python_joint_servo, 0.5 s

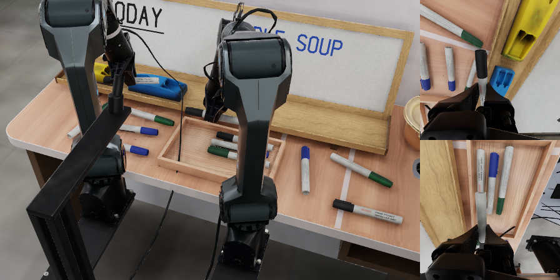R joints 21 87 -54 11 55 105, 240 3 95, 6 19 -98, -99 -8 -8, 15. L joints 24 91 -60 -15 58 -76, 294 247 94, 21 -14 -97, 92 35 15, 16. Camera -516 -281 765, 68 27 -68, 36 -93 0
right.servo_j([0.366, 1.514, -0.939, 0.198, 0.969, 1.836])
right.gripper.move(0.015)
left.servo_j([0.421, 1.592, -1.039, -0.264, 1.010, -1.331])
left.gripper.move(0.016)

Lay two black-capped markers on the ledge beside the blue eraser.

right.servo_j([0.363, 1.505, -0.946, 0.190, 0.982, 1.836])
right.gripper.move(0.000)
left.servo_j([0.136, 1.576, -1.027, -0.246, 0.880, -1.498])
left.gripper.move(0.000)
